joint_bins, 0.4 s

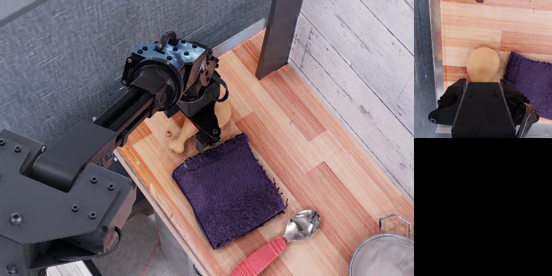R joints 32 17 20 2 49 25, 272 177 29, 0 1 -100, 9 -100 -1, 50. Camera 98 -113 764, 23 33 -92, 82 -57 0

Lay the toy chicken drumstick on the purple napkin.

128 127 131 129 124 127 0
